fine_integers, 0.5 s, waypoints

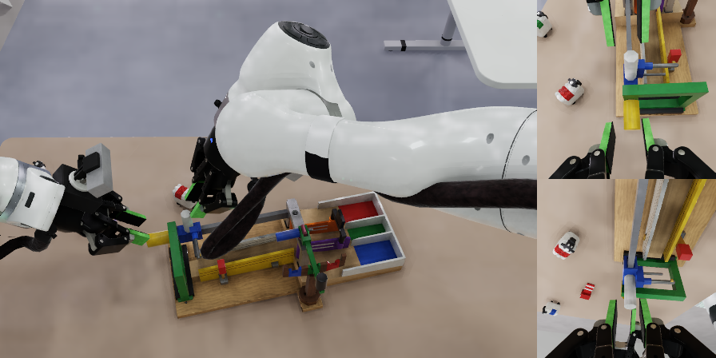R 478 156 152, -10 47 -88, -95 -30 -5, 29. L 459 257 106, 16 -66 -73, -96 -27 4, 36. Camera -13 47 836, 62 -1 -79, -2 -100 0
47789,15633,15213,-22400,16118,5191,2945,45883,25725,10634,20455,-15303,7701,3563

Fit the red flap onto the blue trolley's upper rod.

45683,13846,18012,-26946,5901,1246,2960,51422,33499,8699,27979,-9465,1309,7458
